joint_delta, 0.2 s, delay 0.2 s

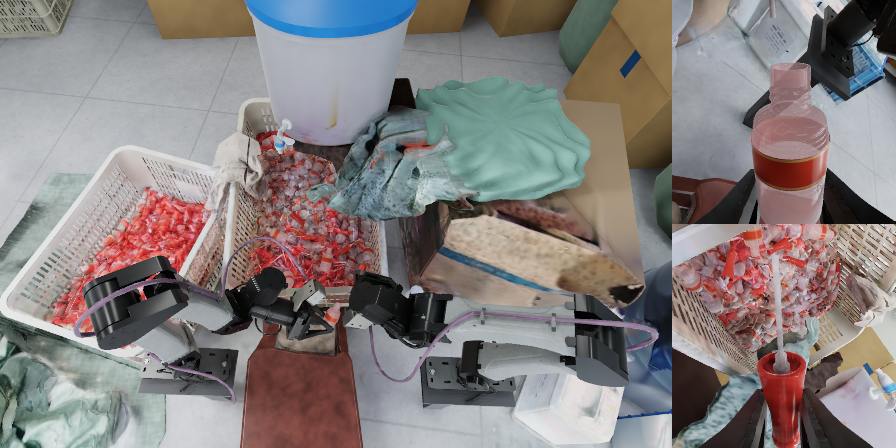R joints 76 67 38 -19 40 -108, 178 -65 518, 75 34 -57, -2 87 49, 16. L joints -57 87 13 43 36 -21, 89 9 430, -11 -90 -42, -79 -17 59, 29. Camera -164 -1 1324, 50 0 -86, 3 -100 2

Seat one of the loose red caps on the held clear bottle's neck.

R533485482559542494484 L500500500500500500471
